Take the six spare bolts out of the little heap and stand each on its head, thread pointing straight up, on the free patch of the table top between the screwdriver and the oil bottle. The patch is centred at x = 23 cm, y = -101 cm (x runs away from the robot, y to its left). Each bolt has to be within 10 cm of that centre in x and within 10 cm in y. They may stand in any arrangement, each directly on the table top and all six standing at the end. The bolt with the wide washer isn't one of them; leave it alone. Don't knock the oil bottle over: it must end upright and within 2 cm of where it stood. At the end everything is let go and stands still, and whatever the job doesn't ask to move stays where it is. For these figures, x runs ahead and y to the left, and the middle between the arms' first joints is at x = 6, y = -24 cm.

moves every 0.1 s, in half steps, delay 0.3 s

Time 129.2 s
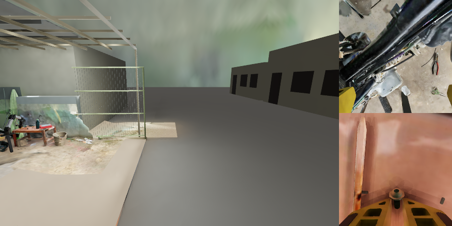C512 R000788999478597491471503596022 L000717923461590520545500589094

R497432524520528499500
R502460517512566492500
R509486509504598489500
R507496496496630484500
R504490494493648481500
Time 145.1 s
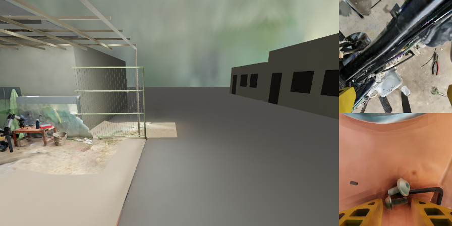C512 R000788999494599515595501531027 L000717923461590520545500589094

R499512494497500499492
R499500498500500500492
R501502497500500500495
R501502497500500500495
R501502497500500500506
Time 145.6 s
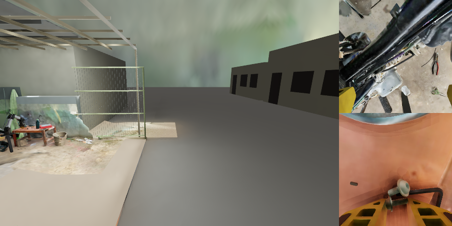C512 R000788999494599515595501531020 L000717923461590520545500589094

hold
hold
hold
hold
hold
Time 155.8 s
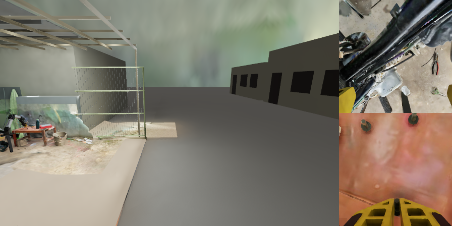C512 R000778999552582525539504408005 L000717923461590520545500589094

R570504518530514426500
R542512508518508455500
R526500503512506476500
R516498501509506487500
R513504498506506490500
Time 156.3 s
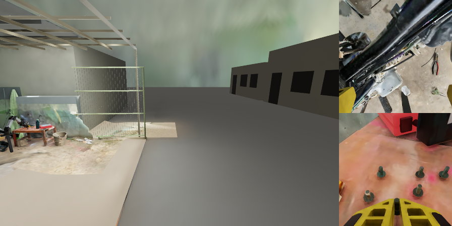C512 R000784999587535536539497408005 L000717923461590520545500589094

R512514494503504492500
R502502504506502499500
R492498511505496506500
R492498511506496508500
R492498511506498508500
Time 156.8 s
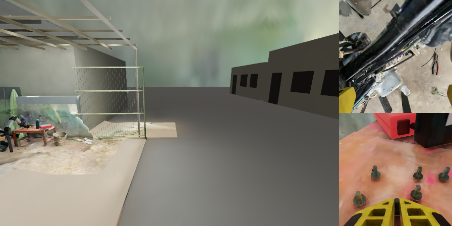C512 R000786999588532535538495408005 L000717923461590520545500589094

R494498510506498508500
R494498510506498508500
R496498509507498505500
R496498509507498505500
R495498507507498505500
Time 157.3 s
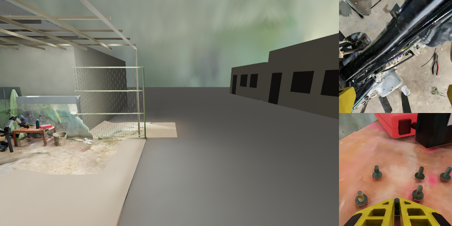C512 R000786999588532535539495408005 L000717923461590520545500589094

R495498507507498505500
R495498507507498505500
R496498506507498505500
R496498506507498505500
R496498506507498505500
R496498506507500505500
R496498506507500505500
R496498506507500505500
R496498506507500505500
R496498506507500505500
R503486501506502499517
R509472495508506494517
R509472495507506492511
R507472496508506494500
R496436502518506495500
R488400506529506499500
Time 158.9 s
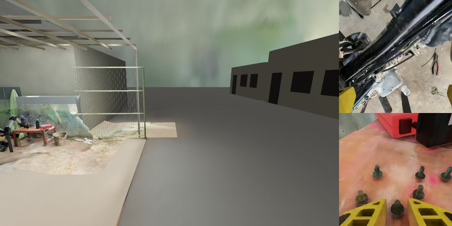C512 R000786999588533535539494408021 L000717923461590520545500589094

R479400504527504509500
R474402502524502517500
R457416486513500534500
R447436466500500549500
R448440468500500549500
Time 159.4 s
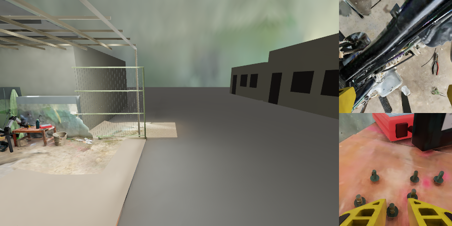C512 R000779999587535535538499408021 L000717923461590520545500589094

R454438476502500544500
R471470488502500526500
R482504496500502513500
R492508497500500504500
R496500502
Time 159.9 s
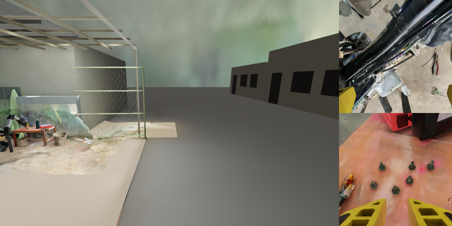C512 R000773999576555535539504408021 L000717923461590520545500589094

R497496504
R497494504
R499494503
R499494503
R499494503
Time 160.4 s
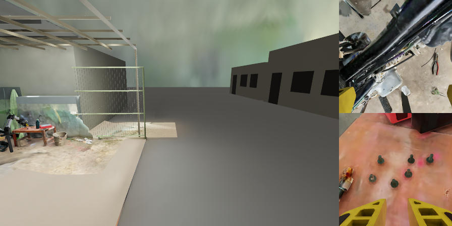C512 R000774999574558534539504408021 L000717923461590520545500589094

R499492503
R499492503
R499494503
R499492503
R499494503
R499492503
R499492503
R499492503
R499494503
R499494503
R499494503
R498494501
R498494501
R498494501
R498494501
R498494501
R498494501
R500494500
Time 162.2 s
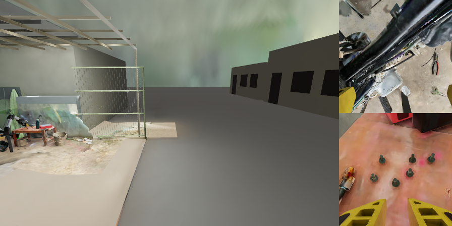C512 R000774999574558534539504408021 L000717923461590520545500589094

done
